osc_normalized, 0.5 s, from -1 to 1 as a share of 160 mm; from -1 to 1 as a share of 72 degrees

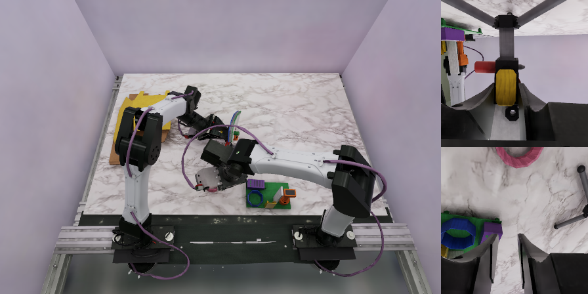R 185 -12 94, 13 13 -98, 94 29 16, 27. L 355 21 102, -21 -76 -61, 96 -28 2, 26. Camera -107 49 848, 48 -1 -88, -1 -100 0

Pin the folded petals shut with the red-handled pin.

[0.052, 0.153, -0.034, -0.350, -0.072, 0.319, 0.39, 0.008, 0.003, 0.001, 0.001, -0.003, 0.003, 1.00]
